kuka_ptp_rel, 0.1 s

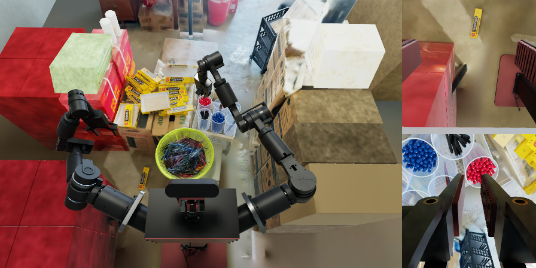R joints -4 92 92 -38 2 102 -111, 647 -57 365, 30 -6 -95, 63 76 15, 16. L joints 36 53 -90 -111 -79 142 -69, 379 471 356, 4 1 -100, 3 -100 -1, 86. Camera -197 -10 1442, 47 -2 -88, 0 -100 2

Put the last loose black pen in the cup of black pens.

R: PTP_REL {A1 -4.65, A2 2.89, A3 5.42, A4 1.02, A5 -0.77, A6 -3.30, A7 -0.04}
R: GRIP(16.8)
